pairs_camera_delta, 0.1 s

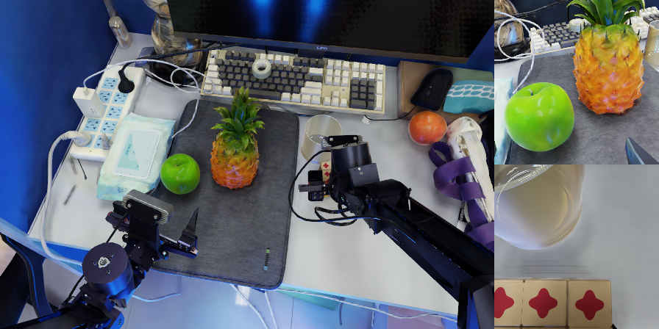R 185 37 815, -1 -9 100, 100 -3 0, 57. L -136 71 698, 37 -69 63, 92 36 -14, 86. Camera 764, 0 -47 -88

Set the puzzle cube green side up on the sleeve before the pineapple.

R: position x=-11 y=+0 z=-23 rotation rx=-1.1 ry=-3.3 rz=+0.7 grip=-42 | L: position x=+6 y=+3 z=-13 rotation rx=+2.0 ry=+5.8 rz=+6.6 grip=+1
